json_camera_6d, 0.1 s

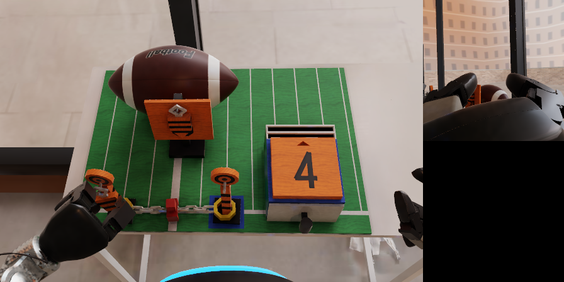R 273 60 581, -69 -73 1, 68 -63 37, 35, tips -13 62 129, -14 105 126, -48 44 59. L -171 105 706, 19 -38 90, 93 -24 -29, 38, tips 11 63 125, 12 110 132, 47 44 55. Camera 757, -5 -52 -85
{"right": {"position": [0.273, 0.060, 0.581], "rotation": [0.263, -0.266, -0.928, 0.679, -0.632, 0.373], "gripper": 0.035, "thumb": [-0.013, 0.062, 0.129], "index": [-0.014, 0.105, 0.126], "middle": [-0.048, 0.044, 0.059]}, "left": {"position": [-0.171, 0.105, 0.706], "rotation": [-0.327, -0.893, -0.309, 0.926, -0.237, -0.295], "gripper": 0.038, "thumb": [0.011, 0.063, 0.125], "index": [0.012, 0.110, 0.132], "middle": [0.047, 0.044, 0.055]}}

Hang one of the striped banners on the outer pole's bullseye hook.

{"right": {"position": [0.272, 0.060, 0.581], "rotation": [0.263, -0.265, -0.928, 0.679, -0.633, 0.373], "gripper": 0.040, "thumb": [-0.013, 0.062, 0.129], "index": [-0.014, 0.105, 0.126], "middle": [-0.048, 0.044, 0.059]}, "left": {"position": [-0.168, 0.108, 0.713], "rotation": [-0.318, -0.897, -0.308, 0.928, -0.228, -0.293], "gripper": 0.000, "thumb": [0.011, 0.063, 0.125], "index": [0.012, 0.111, 0.132], "middle": [0.047, 0.044, 0.055]}}
